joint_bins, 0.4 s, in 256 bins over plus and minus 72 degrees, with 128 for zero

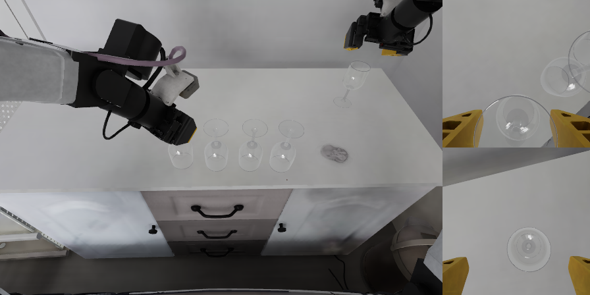R joints -12 128 118 -45 -3 1, 565 -391 189, 58 -6 -81, -19 -98 -6, 78. L joints -26 94 58 -20 8 11, 356 79 131, 44 -37 -82, -65 -76 0, 52. Camera -13 -2 505, 63 -2 -77, -2 -100 1

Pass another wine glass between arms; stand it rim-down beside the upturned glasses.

128 128 129 128 128 127 212 128 128 128 128 128 128 123
